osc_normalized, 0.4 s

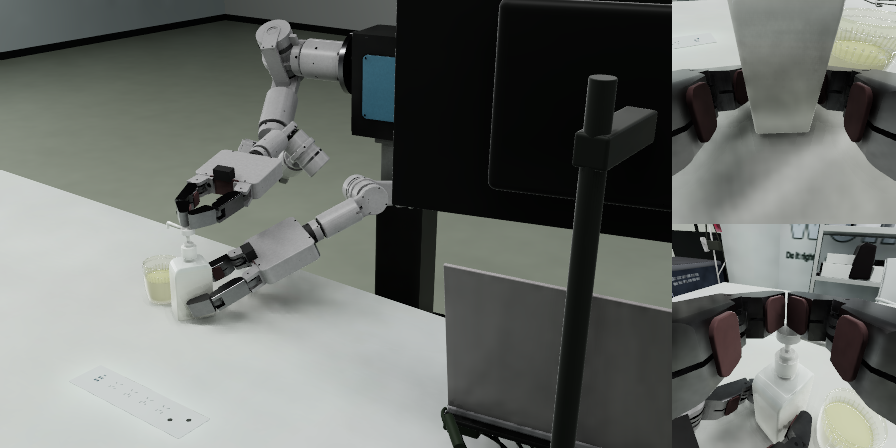R 900 -91 213, 99 6 -15, 7 -100 0, 14. L 897 -102 34, 69 -61 -38, -66 -75 -1, 60. Base. Camera 2238 960 867, -82 -44 -37, -47 88 0

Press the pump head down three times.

[0.003, 0.007, -0.110, -0.003, -0.009, 0.002, 0.74, 0.000, 0.000, 0.000, 0.000, 0.000, 0.000, -0.16, 0.000, 0.000, 0.000]
